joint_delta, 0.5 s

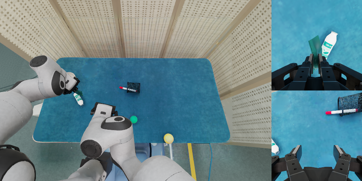R joints 4 1 47 -137 -61 157 66, 374 189 224, 56 16 -82, -5 -97 -22, 60. L joints 16 6 6 -132 1 140 89, 485 447 162, 0 2 -100, -93 38 0, 9. Camera 249 7 894, 36 4 -93, 13 -99 1

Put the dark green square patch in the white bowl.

R672868424788105428481501 L581731475844473378851491
